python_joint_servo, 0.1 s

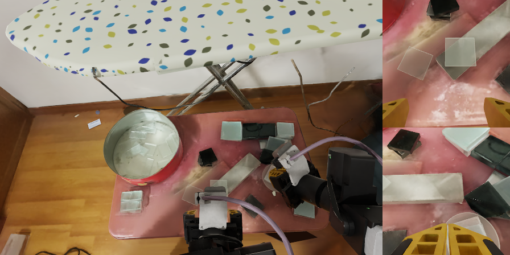R joints 7 84 33 -1 -31 -32, 315 -102 74, 46 58 -67, 78 -63 -2, 0. L joints -69 83 44 -43 -40 -78, 188 40 87, 64 13 -76, 20 -98 0, 68. Camera 108 20 621, 49 18 -85, 20 -98 -10
right.servo_j([0.124, 1.465, 0.583, -0.022, -0.539, -0.560])
right.gripper.move(0.000)
left.servo_j([-1.208, 1.452, 0.767, -0.749, -0.693, -1.358])
left.gripper.move(0.068)

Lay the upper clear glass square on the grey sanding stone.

right.servo_j([0.116, 1.428, 0.571, -0.024, -0.549, -0.567])
left.servo_j([-1.209, 1.433, 0.746, -0.757, -0.698, -1.361])
